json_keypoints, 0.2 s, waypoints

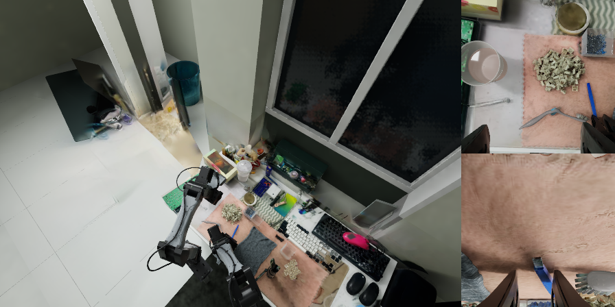R 207 160 14, 50 6 -86, -13 99 -1, 26. L 253 327 278, 44 5 -90, 13 -99 1, 64. Camera -39 -81 1301, 41 42 -81, 71 -70 0
{"right": {"points": [146.9, 153.0, 117.7, 210.0, 137.3, 14.3, 204.1, 183.2, 14.0]}, "left": {"points": [200.6, 320.7, 386.2, 258.5, 285.4, 278.7, 247.3, 368.4, 278.0]}}

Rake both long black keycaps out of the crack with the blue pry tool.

{"right": {"points": [149.6, 152.1, 114.7, 210.7, 149.2, 11.0, 208.3, 169.1, 11.0]}, "left": {"points": [200.0, 319.9, 385.8, 257.7, 285.6, 278.0, 247.2, 368.1, 278.2]}}
